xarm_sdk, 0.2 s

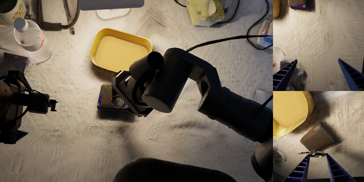R 306 99 74, 0 35 -94, -59 -76 -28, 41. L 230 315 129, 3 -26 -97, -99 -11 0, 102. Camera 136 25 1120, 19 3 -98, 17 -98 0
right.set_servo_cartesian([306.4, 99.0, 74.3, -163.1, 12.2, -34.4])
right.set_gripper_position(337)
left.set_servo_cartesian([230.4, 315.0, 129.3, -180.0, -15.0, -84.0])
left.set_gripper_position(839)

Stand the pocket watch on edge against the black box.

right.set_servo_cartesian([292.7, 101.6, 69.5, -162.5, -2.4, -23.7])
right.set_gripper_position(253)
left.set_servo_cartesian([230.5, 314.7, 129.4, -180.0, -14.9, -84.0])
left.set_gripper_position(846)
